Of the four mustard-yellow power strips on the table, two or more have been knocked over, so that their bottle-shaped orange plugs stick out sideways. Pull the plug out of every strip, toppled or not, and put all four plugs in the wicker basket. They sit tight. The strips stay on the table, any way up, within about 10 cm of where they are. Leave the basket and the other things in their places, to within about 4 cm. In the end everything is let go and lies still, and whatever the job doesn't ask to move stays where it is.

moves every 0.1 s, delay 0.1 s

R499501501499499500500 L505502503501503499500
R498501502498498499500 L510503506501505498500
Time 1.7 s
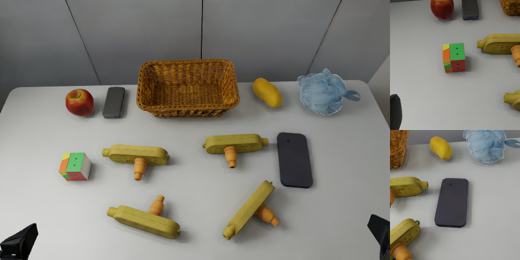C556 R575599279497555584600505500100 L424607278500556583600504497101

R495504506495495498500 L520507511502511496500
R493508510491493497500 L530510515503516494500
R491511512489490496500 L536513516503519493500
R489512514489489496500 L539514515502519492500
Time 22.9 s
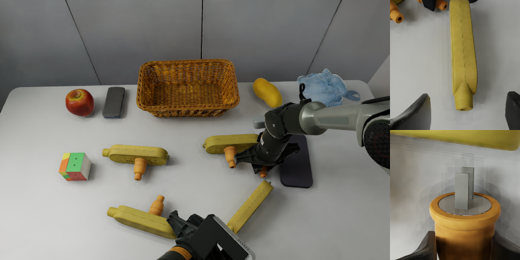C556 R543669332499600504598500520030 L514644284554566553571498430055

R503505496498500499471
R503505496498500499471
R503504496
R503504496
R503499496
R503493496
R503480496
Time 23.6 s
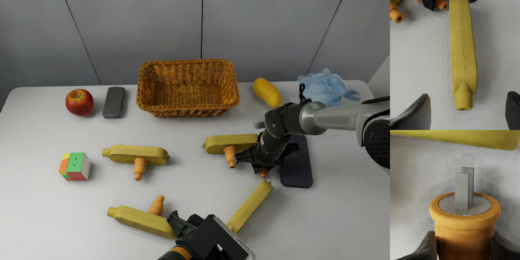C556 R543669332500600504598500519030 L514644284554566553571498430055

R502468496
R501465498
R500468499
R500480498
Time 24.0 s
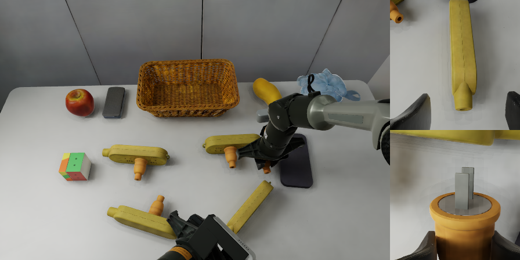C556 R543660332500600504598499519030 L514644284554566553571498430055

R500489497
R500495497
R499497498
R499497498
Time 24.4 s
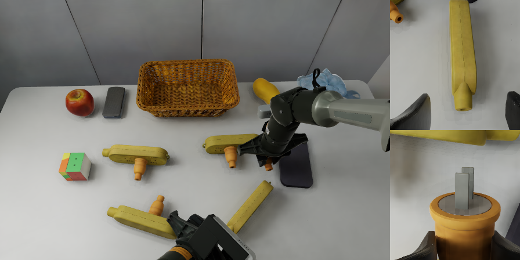C556 R544658332501600504598499519030 L514643284554566553571498430055

R499497499
R499497499
R499497498
R499497498
R499497498
R499497498
R499497499
R499498499
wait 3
R499495505503501501490 L500504497499501501500
R497491510505501500490 L500507494498501502500
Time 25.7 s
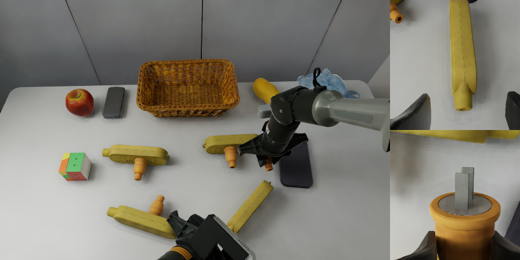C556 R544657331500600503598499519030 L514644284554566553571498430055

R494483520510502501490 L500506495
R491477527513503502490 L500503497
R489474534515503502490
R487473537516503503490
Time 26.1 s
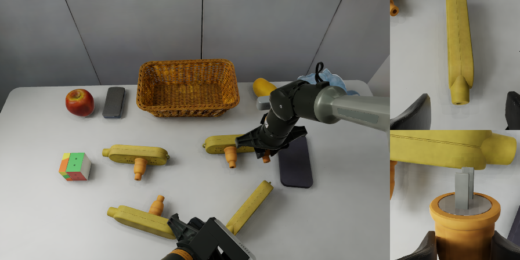C556 R541651338499599514598499517030 L514645282553568551571498429055

R485475539516503503490
R484476539516503503490
R483478540516503504490
R483481540515503504490
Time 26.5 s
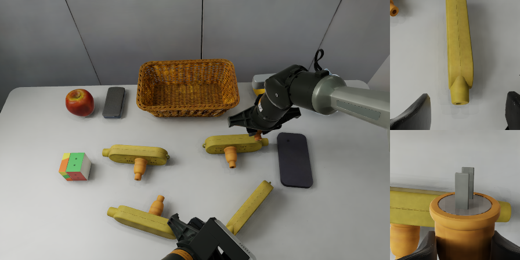C556 R535642350496595530599500515030 L514645282553568551571498429055

R481486540513503504490
R480491540512503504490
R479494540512503504490
R478497540511503504490
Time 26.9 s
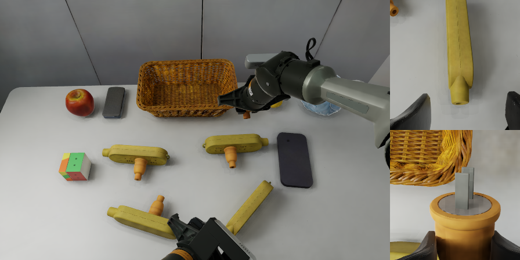C556 R529637362492590543599503511030 L514645282553568551571498429055

R477500540511502504490
R476502540510502504490
R475506539510502504490 L500501501
R474509538510502505490 L500501502499500499500
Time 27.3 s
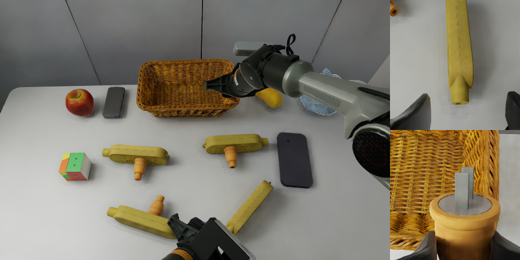C556 R521637375490584553599506509030 L514645282553568551571498429055

R474513536509501505490 L499501504498499499500
R474516535509501505490 L499501506497498498500
R474520533508501504490 L499502509495497497500
R474523531508501504490 L499502512494496496500
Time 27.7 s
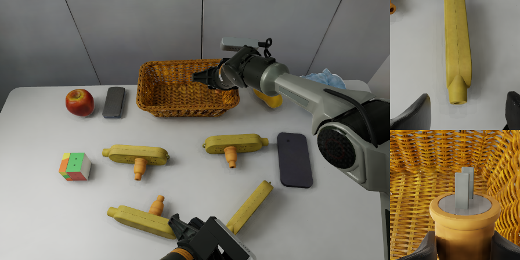C556 R512642386487579560599510508030 L514646283554568549571495430055

R474527529507500505490 L499502513493496496500
R475528527507500505490 L500502513493495496500
R478530524506500505490 L500502513492495496500
R479530522506500504490 L501502513492495495500
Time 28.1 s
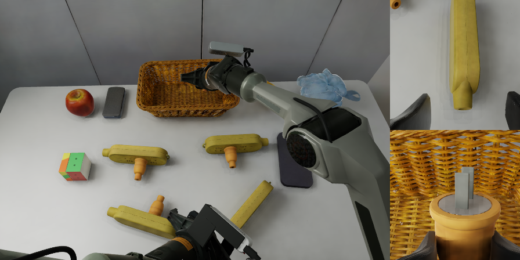C556 R505651394484574565599514508030 L514646287554570547574486435055

R483527518505500504490 L501502513492495496500
R486524514505500503490 L502502513492495496500
R491517510504500503490 L502501514492495496500
R493511507503500502490 L502501514492495496500
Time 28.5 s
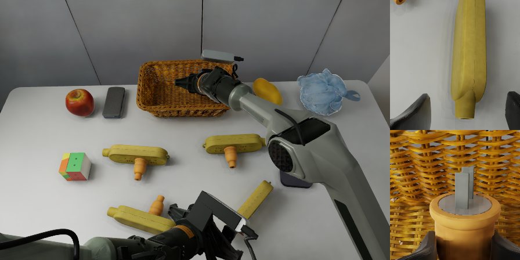C556 R500659398483571568598517507030 L515647290555572543577477440055

R496506505503499502519 L501501514492495496500
R497502504502499501519 L501502515492495497500
R497502503502499501516 L501502515491495497500
R498503502 L502501515491495497500
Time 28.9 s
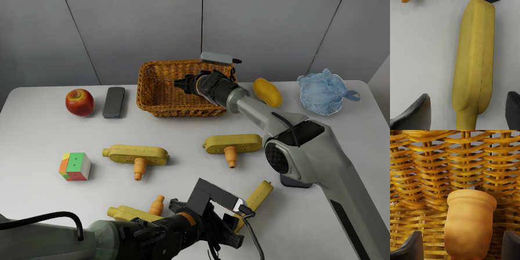C556 R500660400482570569598518507047 L515648295556573539579468447055

R501500499499502502500 L502501516491494498500
R502495496497503504500 L501501516492494498500
R507485490493508508500 L501501517492494499500
R513475484490512512500 L500502517492494499500
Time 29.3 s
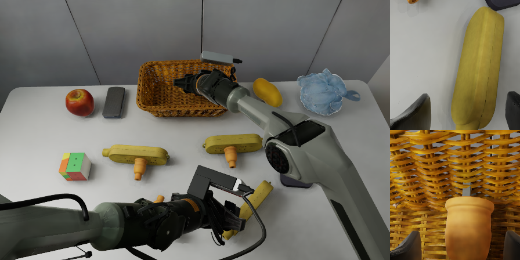C556 R500658398482571568598521504048 L516648299555575535581461456055

R518470481488515514500 L501502518492494499500
R521470480487516515500 L501502519492494500500
R524474477486516514500 L501501520492494500500
R527478476485517514500 L500501520492493501500
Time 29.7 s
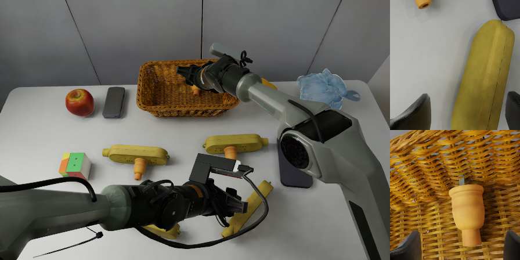C556 R504647391481577560592535485048 L517648305553578532584457465055

R528482475484517513505 L500501519493493501500
R528485474484516513505 L499501519494493502500
R528488473484516513506 L499501520495493503500
R529491472484516513500 L499501520495493504500
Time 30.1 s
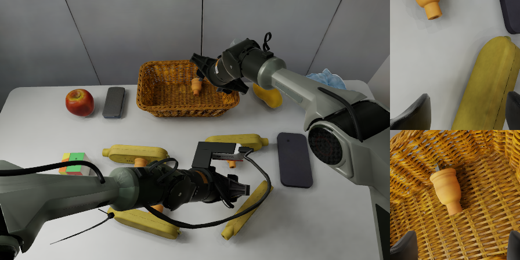C556 R512639382479584550582543463054 L518649310550581529586456474055

R529495472483516513500 L499502521496492504500
R528498472483516512500 L499502520497492505500
R528503473483516512500 L499502521498491505500
R527506473483516512500 L499501521499491505500
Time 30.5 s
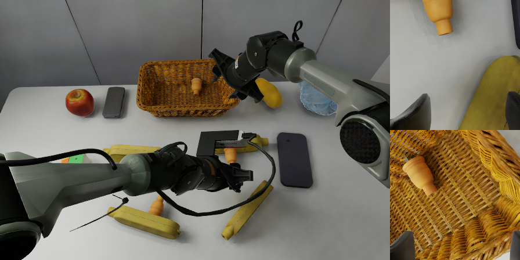C556 R520636374475589538569544442056 L519649316544585530590460483055

R526510474482516511500 L499501522499491505500
R525512474482516511500 L499502521500491506500
R524514475482516511500 L499502520501491506500
R524515476482517511500 L499502519502491506500
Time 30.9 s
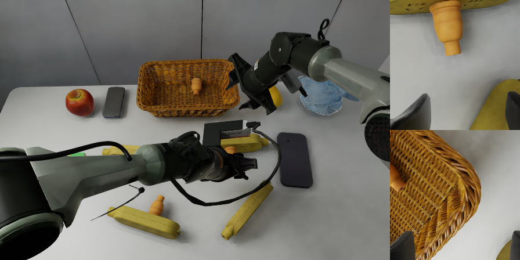C556 R529639365469592524550537422056 L520650323534588534594466493055

R523516477482517510500 L499502518502491505500
R522517478481517510500 L501502515502492504500
R521517478481516511500 L502502512502494504500
R520517478482516511500 L502502510503495504500
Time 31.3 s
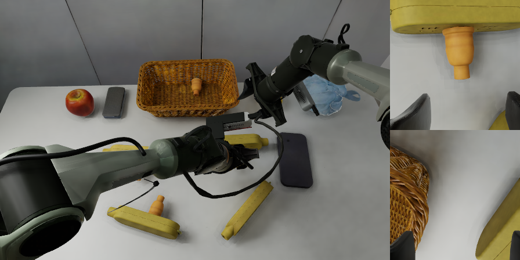C556 R534642359463592514534527410056 L520651327528589537595470500055

R514514484487512507500 L500501507502496503500
R512513485488511506500 L500500505502497502500
R512512486488510506500 L500500505502497501500
R512512484488510506500 L501500505502498501500
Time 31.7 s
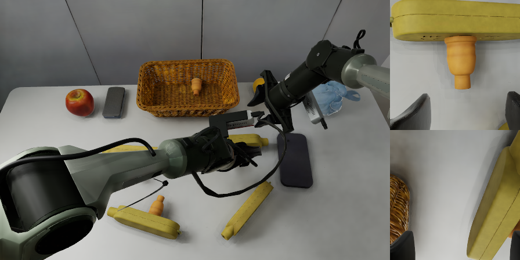C556 R538645355457590507521518404056 L521652329524589540596473503055

R510511488491508505500 L500499504
R509510489492507504500 L500499503
R508509490493506503500 L500499503501499501500
R508508489492506503500 L500499503
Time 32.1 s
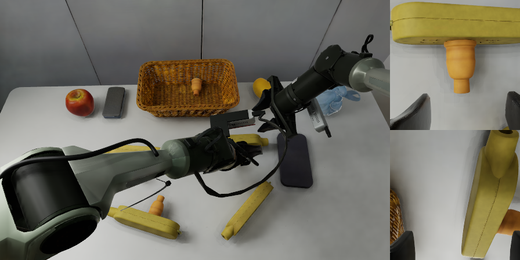C556 R541646353454588504514512402056 L521652330523588541596473503055

R509508489492506503500 L500499503501498501500
R508507490493505502500 L499499502
R507507491494505502500 L499499502
R507506490494505502500 L499499502
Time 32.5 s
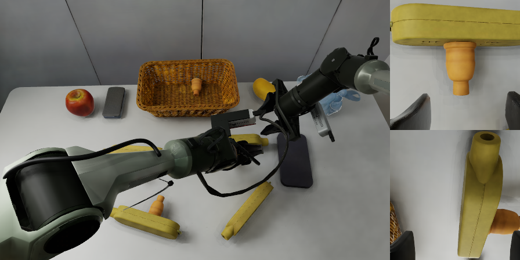C556 R543647351452588502510508401056 L521652330522588541596474505055

R506506491495504502500 L500499502
R504504493496503501500 L500499502
R503503495497503501500 L499499502
R502503496497502500500 L499499502
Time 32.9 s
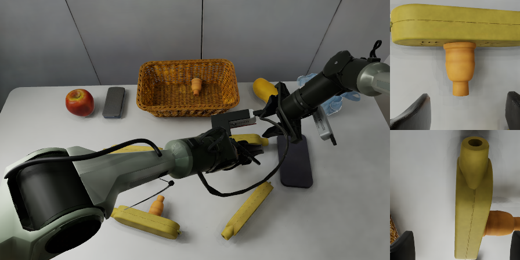C556 R543648350451587501508506400056 L521652330522588541596474505055

R502503496497502500500 L499499502
R503503496498502500500 L499499502
R503503496 L499499502
R503503496 L499499502
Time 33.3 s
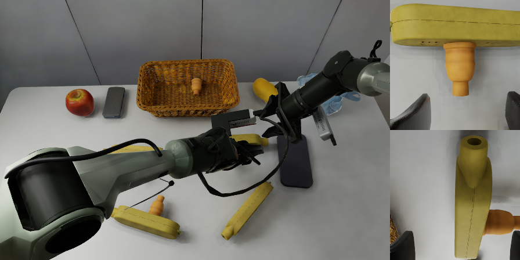C556 R543648349451587501507505400056 L521652330522588541596474505055

R503503497 L499499501
R503503497
R503503498
R502503498
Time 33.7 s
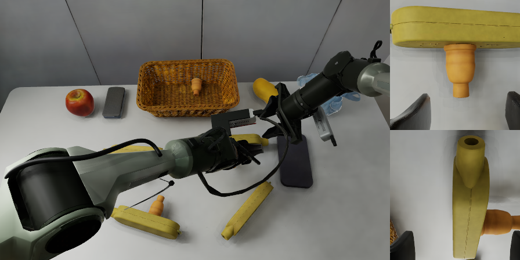C556 R543648349451587501507505400056 L521652331522588542596474505055

R503503499
R503503499
R502502499
R502502499
R502502499
R502502499
R502503499
R502502499
R502502499
R502502499
R502502499
R501502498
R501502499
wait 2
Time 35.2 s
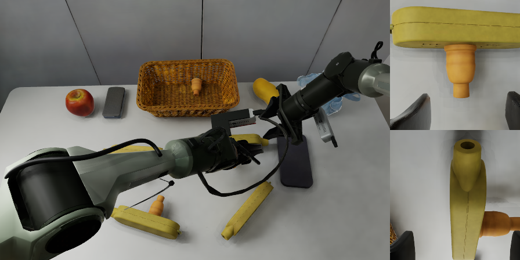C556 R544648349451587501506504400056 L521652331522588542596474505055

hold
R496507499 L501504503501500500500
R493514498499500501500 L502509506
R487525497 L503517510
R483534497 L506524514501499499500
R481539496 L508525517
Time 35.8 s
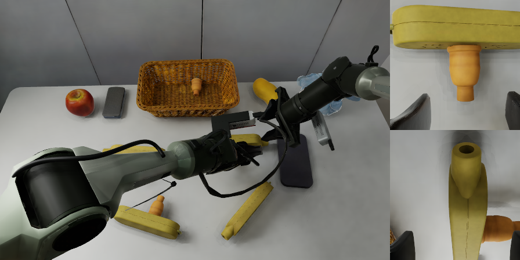C556 R542653348450587501504503400056 L522656332520588542597476504055

R481539497499498500500 L508524519502499497500
R484533498 L507521518502500497500
R487528498 L506518516501500497500
R490521499 L506512512
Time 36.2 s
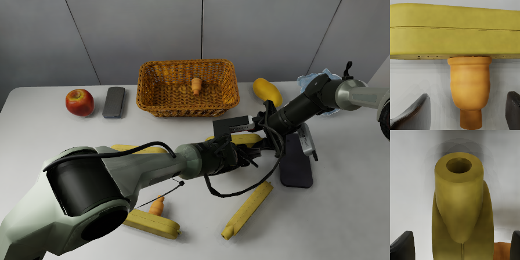C556 R537664347450587500504502400056 L523664336521588543597475505055

R492516498 L505508510
R495511498 L504504508
R496507498 L503502506
R497506498500499499460 L503500505501500498460
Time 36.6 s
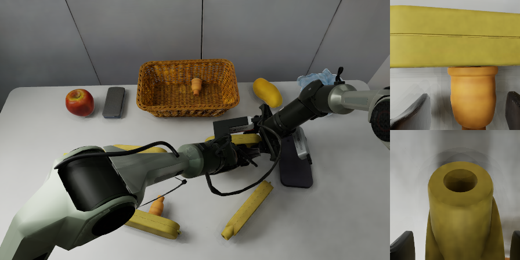C556 R536666348450587500504502400056 L523667337521588543597475505055

R497505498500499499460 L503500505501500498460
R497505497500499499460 L503500505501500498460
R497505497500498499471 L502501504500500499471
R497505497500498499471 L502500504500500499471
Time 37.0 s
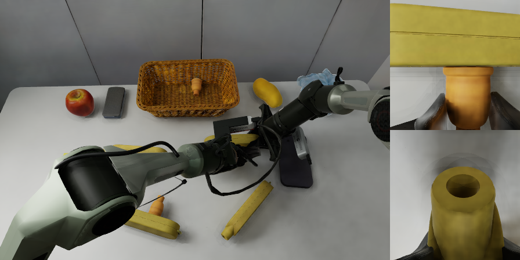C556 R536666348450587500504503400030 L523666337521588543596474505030

R497505497500498499471 L502500504501500499471
R497505497 L502500504
R497505497 L502501504
R494497495497496499490 L498500494497497499490
R491489492495494499490 L495499485494495499490
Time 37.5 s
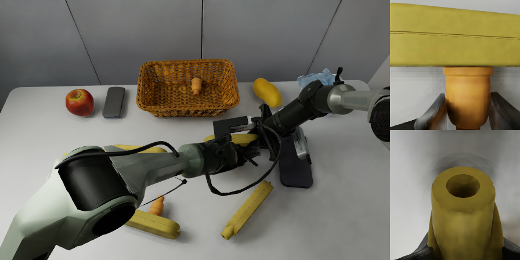C556 R536666348451587500504503400030 L523666337521588543596474506030

R485487491492492499490 L491498474490492499490
R481487492491491500490 L489497465487490498490
R481487502493495500490 L492500461486491499490
R484486513 L497502458487493499490
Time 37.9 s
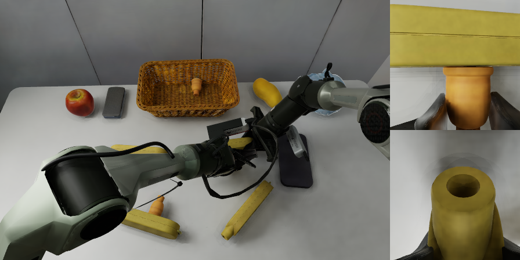C556 R531666342454587485517491402030 L519665330518592536595474519030

R491486519501503501490 L502504466491497499490
R497483532507509502490 L509505467493501499490
R500479542511513502490 L514505466495504500490
R501478546512514502490 L515505466495505500490
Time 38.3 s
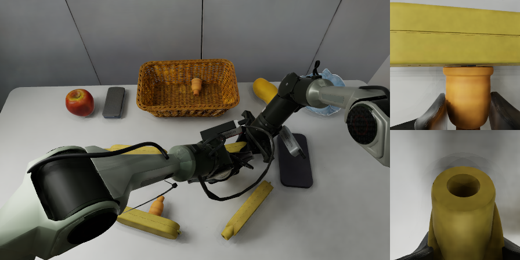C556 R529666339456587477522485404030 L518664327517593532593474525030

R502476550514516503490 L516505463495506500490
R502474555515518503490 L517506461495507500490
R502473558516519503490 L518506459495507501490
R503472560517520503490 L519506458495507501490
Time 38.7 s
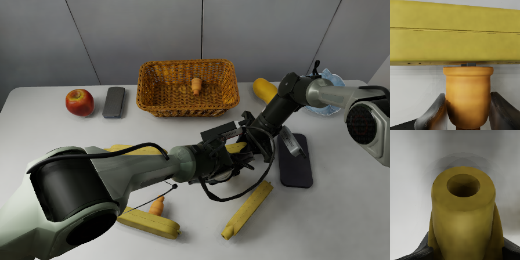C556 R529665343456588481518488402030 L520664323518594531593474524030

R502473550514517504490 L515508465495506500490
R501480522506507503490 L505506484497502500490
R500485509502503502490 L500505494
R500486508502502502490 L501504494499501500490
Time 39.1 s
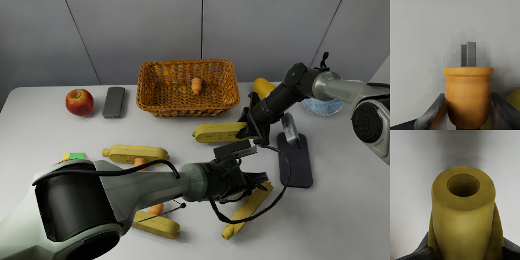C556 R530662354453588497505500400030 L524665313519595526595475520030

R500486508502502502490 L501504495
R500486508502502502490 L502503495
R500486508502502502490 L502502497
R500486507502502502490 L502502498
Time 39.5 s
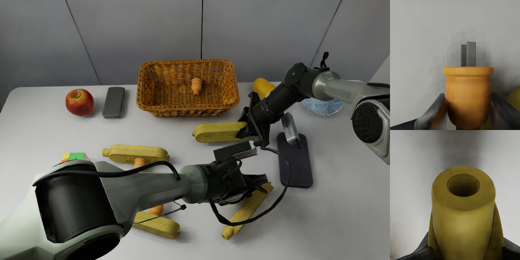C556 R530662354453588498505500400030 L524665312519595526595476519030

R500487507502502502490 L501502499
R500486507502502502490 L501502499
R500486507502502502490 L501502499
R500487507502502502490 L501502499
R500487507502502502490 L501501499
R500486507502502502490 L502501500
R500486507502502502490 L502501500
R500487507502502502490 L502501500
R500487507502502502490 L502501500
R500486507502502502490 L502501500
R500486507502502502490 L502501500
R500487507502502502490 L502501500
R500487507502502502490
R500486507502502502490
R500486507502502502490
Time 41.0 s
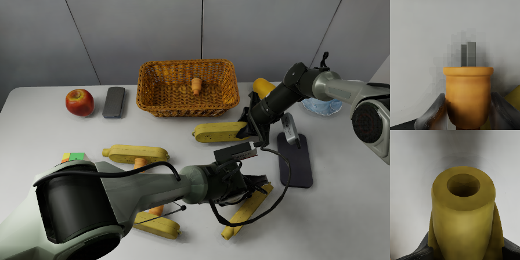C556 R530662354453588498505500400030 L524666312519595525595476519030

R500487507502502502490
R500487507502502502490
R500486507502502502490
R500486507502502502490
R500487507502502502490
R500487507502502502490
R500486507502502502490
R500496506502501502490 L498498501
R500505505502501503490 L496497502500501501490
R500507504503501503490 L493488511502501500490
R501508502503501503490 L489479520503501499490
R502503502503501502490 L486472529504500498490
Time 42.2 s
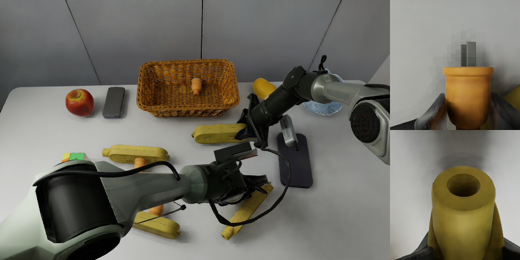C556 R529665354452588499505501400030 L524664314520594526595475518030

R502498504 L484471533505499498490
R501495505501501502527 L484472534505499499490
R502494505501501501527 L484473534505499499490
R502494505501502501522 L485473536506499499490
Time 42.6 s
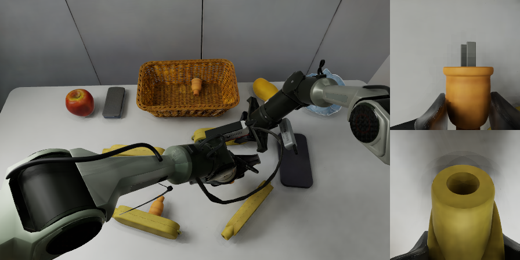C556 R529666354452588499505502400052 L519656325522593531594472518030

R502494505 L485473537506499499490
R503493506 L485474537506499499490
R504491506502501500500 L485475537506499499490
R506487505503500499500 L484476538506499500490
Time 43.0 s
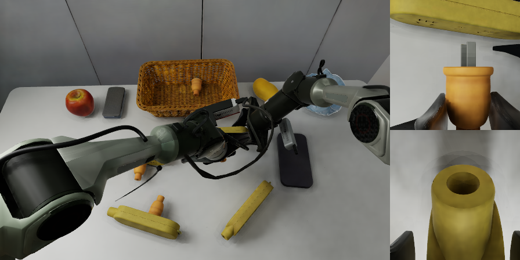C556 R529666354452588499506502400056 L514649338523590538593469517030

R507483505504499498500 L484477538506499500490
R508478504506498496500 L483478539506499500490
R508475503506498495500 L483481539506498501490
R505473501507497495500 L482486539505498501490
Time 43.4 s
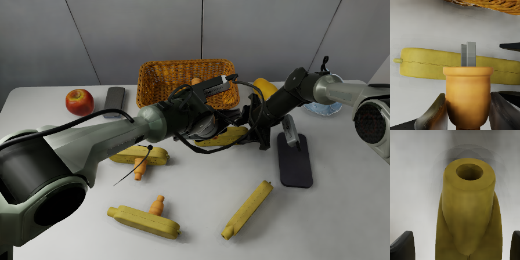C556 R531662354455589502508507401056 L510643350524587543593466517030

R502473500507496495500 L481490538505498502490
R498474499507494494500 L480493538505499503490
R495475498508494494500 L480495539504499503490
R492477497508493494500 L480498539504499503490
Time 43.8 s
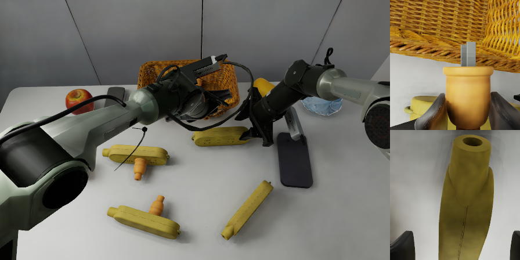C556 R530655353460592505516513402056 L504641362521585549593467517030

R490479496507493495500 L478501539504499504490
R488481496507492495500 L478507536503499504490
R486482496507492495500 L478511535502499504490
R485484496507492495500 L479517532501499504490
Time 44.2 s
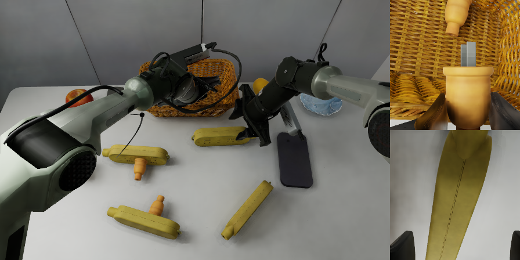C556 R524650350465593507529518406056 L497644376518583552594469517030

R485486496507492494500 L480521530500499504490
R485487496506492494500 L481526525499498504490
R484488496506491495500 L482529522498498504490
R483488496507491495500 L485531518498497503490
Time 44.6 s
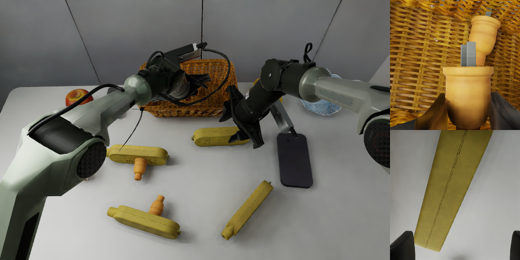C556 R519649347470595508539520410056 L492653384514584552594473519030

R482487498508491496500 L486531516498497502490
R482487499508492496500 L489525514499497501490
R482488499508492496500 L491520513
R482488499508492496500 L494510512
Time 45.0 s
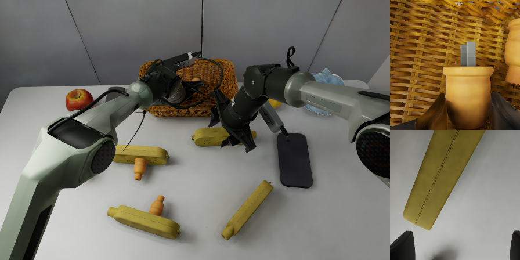C556 R513648344475596510551522417056 L488664387511586550594475523030

R481488500508491496500 L496504510
R480488501508491497500 L498499508502499500519
R480488501508492497500 L498499505501500500519
R480491500508492497500 L498499503500500500515
